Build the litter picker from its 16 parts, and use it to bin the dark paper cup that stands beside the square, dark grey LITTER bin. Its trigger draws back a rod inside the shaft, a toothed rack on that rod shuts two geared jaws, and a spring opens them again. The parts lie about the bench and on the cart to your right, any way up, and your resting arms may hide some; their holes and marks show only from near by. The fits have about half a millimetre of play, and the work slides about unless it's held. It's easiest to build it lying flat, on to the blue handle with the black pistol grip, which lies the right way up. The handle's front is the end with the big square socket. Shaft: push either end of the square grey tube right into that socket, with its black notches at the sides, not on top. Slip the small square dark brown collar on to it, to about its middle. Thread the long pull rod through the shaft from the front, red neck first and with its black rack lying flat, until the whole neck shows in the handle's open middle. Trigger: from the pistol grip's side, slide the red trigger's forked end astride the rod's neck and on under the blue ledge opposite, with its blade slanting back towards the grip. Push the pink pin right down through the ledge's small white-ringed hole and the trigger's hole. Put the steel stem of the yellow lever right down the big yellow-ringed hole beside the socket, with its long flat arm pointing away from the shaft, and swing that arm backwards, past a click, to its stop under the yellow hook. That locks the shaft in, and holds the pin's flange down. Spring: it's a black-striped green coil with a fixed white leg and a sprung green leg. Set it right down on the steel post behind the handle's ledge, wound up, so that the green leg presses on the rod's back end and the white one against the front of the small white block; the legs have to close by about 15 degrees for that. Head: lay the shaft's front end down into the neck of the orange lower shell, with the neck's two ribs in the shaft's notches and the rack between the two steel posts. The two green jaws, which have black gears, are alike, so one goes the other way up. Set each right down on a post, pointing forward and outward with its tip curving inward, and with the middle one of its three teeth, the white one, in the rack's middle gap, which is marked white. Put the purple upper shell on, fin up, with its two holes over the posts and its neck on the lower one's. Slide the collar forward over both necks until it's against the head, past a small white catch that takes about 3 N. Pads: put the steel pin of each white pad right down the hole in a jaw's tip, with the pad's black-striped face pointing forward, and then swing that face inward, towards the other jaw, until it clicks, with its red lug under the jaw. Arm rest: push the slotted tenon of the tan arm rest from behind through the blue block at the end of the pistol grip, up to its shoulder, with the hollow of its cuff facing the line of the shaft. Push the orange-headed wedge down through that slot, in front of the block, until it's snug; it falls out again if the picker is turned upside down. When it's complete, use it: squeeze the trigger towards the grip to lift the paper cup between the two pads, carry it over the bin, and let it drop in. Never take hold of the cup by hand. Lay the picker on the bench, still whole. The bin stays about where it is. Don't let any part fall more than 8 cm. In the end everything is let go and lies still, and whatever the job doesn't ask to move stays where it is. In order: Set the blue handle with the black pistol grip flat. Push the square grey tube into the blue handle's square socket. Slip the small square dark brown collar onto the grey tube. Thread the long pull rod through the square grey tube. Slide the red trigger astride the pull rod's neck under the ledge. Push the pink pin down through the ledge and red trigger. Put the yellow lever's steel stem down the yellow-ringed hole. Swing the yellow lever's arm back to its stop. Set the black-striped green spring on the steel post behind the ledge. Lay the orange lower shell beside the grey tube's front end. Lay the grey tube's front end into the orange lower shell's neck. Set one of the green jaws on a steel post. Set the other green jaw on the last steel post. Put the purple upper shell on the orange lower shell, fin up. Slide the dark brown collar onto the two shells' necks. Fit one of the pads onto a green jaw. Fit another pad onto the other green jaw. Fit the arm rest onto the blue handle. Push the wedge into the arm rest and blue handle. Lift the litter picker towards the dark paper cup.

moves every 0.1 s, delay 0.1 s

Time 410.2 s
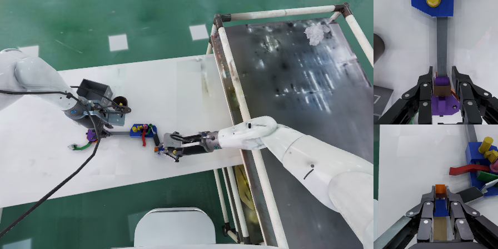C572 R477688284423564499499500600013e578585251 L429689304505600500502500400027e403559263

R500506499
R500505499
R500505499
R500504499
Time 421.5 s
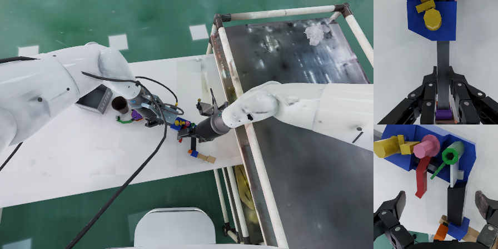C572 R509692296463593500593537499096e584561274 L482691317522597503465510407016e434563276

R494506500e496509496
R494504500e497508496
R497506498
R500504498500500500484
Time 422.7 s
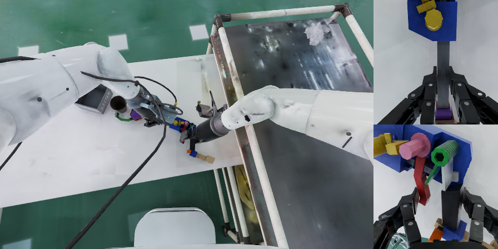C572 R509695296462593500593538499061e583565272 L481691317522598503465510407016e434563276

L502499499
L503499499
L503499499
L503499500
L503500500
L503500500
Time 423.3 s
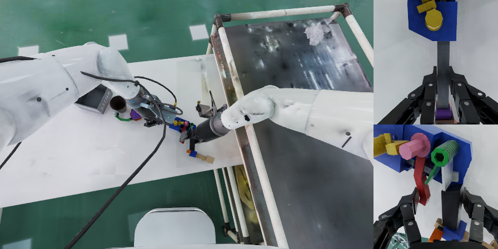C572 R509695296462593499593538499061e583565272 L481691317521598502465510407016e433563276

L502500500
L502499500
R500497501 L502497500
R499495502 L501494500
R497489504 L499488502
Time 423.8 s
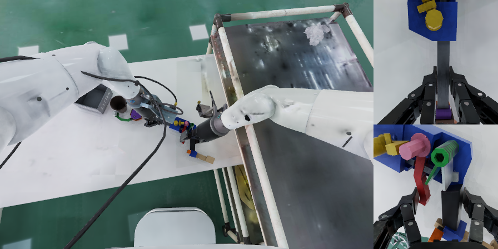C572 R509694296462593499593538499061e584564272 L482691317522598502465510407016e433563276

R496485505501500501490 L498484502501500501490
R496481506 L497479503
R496479506501499502490 L497477503501500501490
R496477507502499502490 L496477504
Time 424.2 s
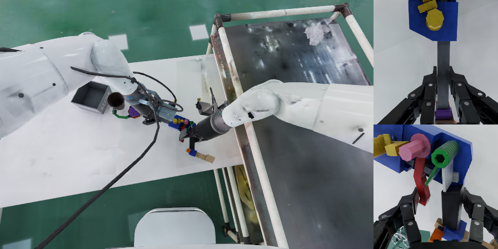C572 R508688296462592499592538499061e585561273 L480684318520598503466510407016e429560277

R496477507 L497477504501500501490
R493481508502499501490 L493480505501499501490
R490484510502499502490 L490483507502499502490
R485491511502499502490 L485491508
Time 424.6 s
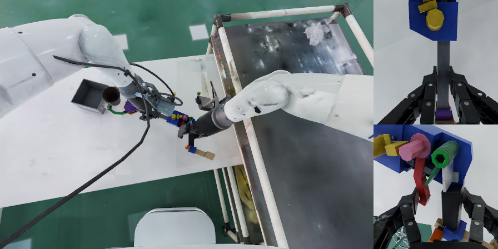C572 R506681298460592500592540501061e587557275 L479675319519598504467510406016e426555279

R480497512502499502490 L481496510502500502490
R475502514502498502490 L475501510501498502490
R472504515502498503490 L473503511502498502490
R471505514502499503490 L472504511502498502490
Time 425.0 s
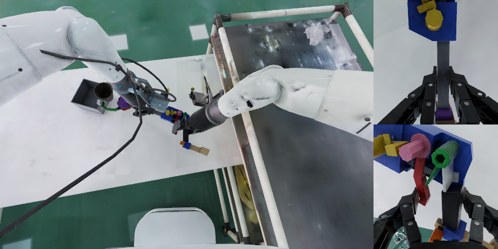C572 R500680303458591501591542504061e583558277 L472674323517598506467512406016e423553279

R471505513502500503490 L473505511501498503490
R471505514502499503490 L472505511501498503490
R471505514501499503490 L472505511501498502490
R479502509 L481503507
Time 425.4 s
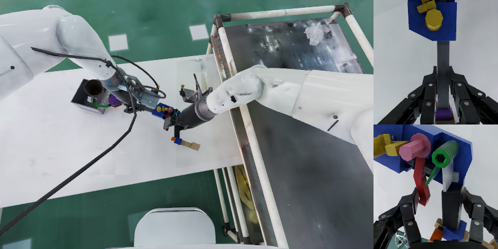C572 R491683308455589503589545506061e575562278 L462675327514599509468513406016e420553278

R482503506501500501490 L484505504501498502490
R483504507501499501490 L484506505
R484503506e486510497 L485505505
R487505504e489510495 L489507503
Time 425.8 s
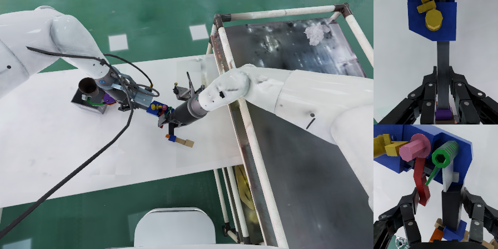C572 R485685310454589503589545507061e568564278 L457677329512599510469513406016e419553277

R490507502500500502490 L491510501
R492507501 L493510500
R494506500 L495509500
R494505501 L495508500
